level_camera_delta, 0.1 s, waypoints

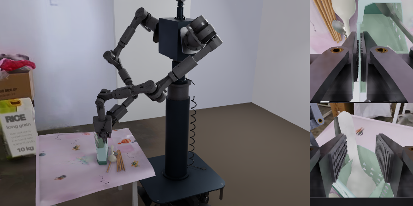R -329 776 1675, -60 42 -68, -74 4 68, 32. L -292 822 1608, -3 90 44, -100 1 -9, 2. Base. Head 0 60. Camera 967, 0 34 94, 100 0 0

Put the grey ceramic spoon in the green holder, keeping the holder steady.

R500501501499499501502 L500500500501500500498 B500500500
